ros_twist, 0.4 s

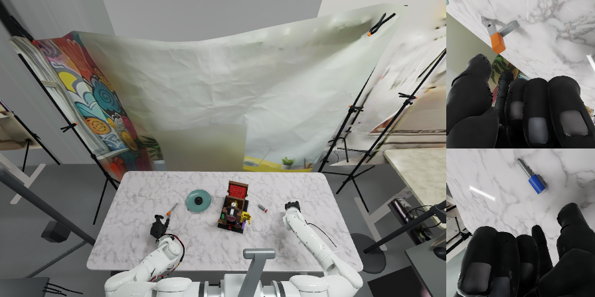R 494 -389 79, 3 7 -100, -91 43 1, 32, tips 15 -131 210, 29 -160 196, 12 -122 113, 25 -126 115, 25 -115 98. L 464 421 86, 87 -36 -34, 36 93 -7, 25, tips -13 150 189, -2 173 194, -9 130 109, -4 127 98, 8 126 85. Camera -88 66 1320, 69 -1 -73, -1 -100 1

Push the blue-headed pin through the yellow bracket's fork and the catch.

right_twist: {linear: {x: 0.016, y: -0.046, z: -0.015}, angular: {x: -0.31, y: 0.14, z: -0.10}}
right_gripper: {position: 0.030}
right_thumb: {thumb_x: 0.000, thumb_y: 0.000, thumb_z: 0.000}
right_index: {index_x: 0.000, index_y: 0.000, index_z: 0.000}
right_middle: {middle_x: 0.000, middle_y: 0.000, middle_z: 0.000}
right_ring: {ring_x: 0.000, ring_y: 0.000, ring_z: 0.000}
right_little: {little_x: 0.000, little_y: 0.000, little_z: 0.000}
left_twist: {linear: {x: 0.049, y: 0.008, z: -0.019}, angular: {x: 0.12, y: -0.08, z: 0.01}}
left_gripper: {position: 0.029}
left_thumb: {thumb_x: 0.000, thumb_y: 0.000, thumb_z: 0.000}
left_index: {index_x: 0.000, index_y: 0.000, index_z: 0.000}
left_middle: {middle_x: 0.000, middle_y: 0.000, middle_z: 0.000}
left_ring: {ring_x: 0.000, ring_y: 0.000, ring_z: 0.000}
left_little: {little_x: 0.000, little_y: 0.000, little_z: 0.000}
